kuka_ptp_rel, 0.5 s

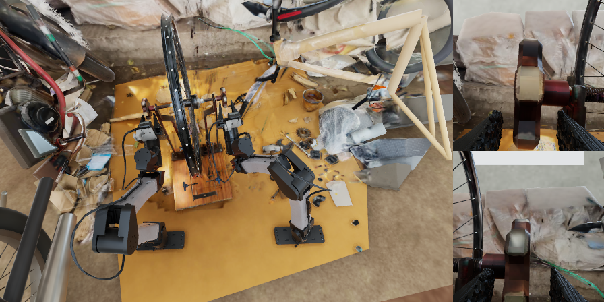R joints 43 111 64 84 28 -18, 425 -8 354, 84 14 53, 16 -99 0, 42. L joints -6 72 32 63 -14 4, 387 290 341, 92 14 36, 14 -99 3, 42. Camera -172 -4 958, 54 0 -84, -4 -100 -2

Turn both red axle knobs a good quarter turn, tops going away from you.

R: PTP_REL {A1 0.02, A2 -0.17, A3 -0.07, A4 -0.26, A5 0.07, A6 0.07}
R: GRIP(42.9)
L: PTP_REL {A1 0.11, A2 -0.21, A3 0.06, A4 -0.42, A5 0.05, A6 -0.03}
L: GRIP(42.6)
